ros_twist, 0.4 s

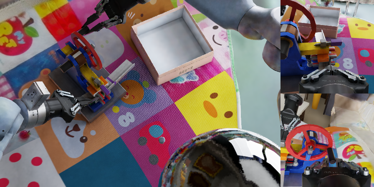R 635 -2 177, 3 87 -50, 94 14 30, 19. L 458 64 101, 15 -69 -70, -98 -21 -1, 3. Camera 33 93 1113, 35 -15 -92, -40 -92 0

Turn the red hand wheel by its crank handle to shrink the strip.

right_twist: {linear: {x: -0.035, y: -0.010, z: -0.071}, angular: {x: 0.00, y: 0.00, z: 0.00}}
right_gripper: {position: 0.000}
left_twist: {linear: {x: 0.000, y: 0.001, z: 0.000}, angular: {x: 0.00, y: 0.00, z: 0.00}}
left_gripper: {position: 0.000}
